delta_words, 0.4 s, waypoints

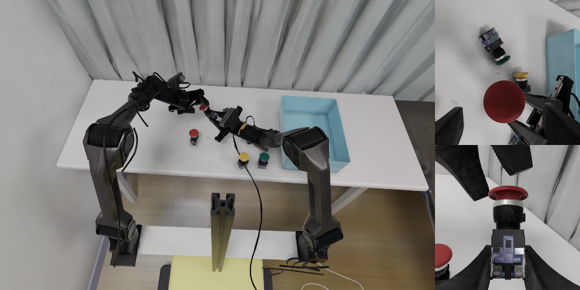R -1 792 625, -79 17 59, 56 -21 80, 26. L -58 741 633, 64 72 27, 75 -65 -7, 66. Camera 922, 1 85 53, 100 -1 0

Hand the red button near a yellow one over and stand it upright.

R close 14 L right 15 down 16 away 12 tipaway 1 open 1
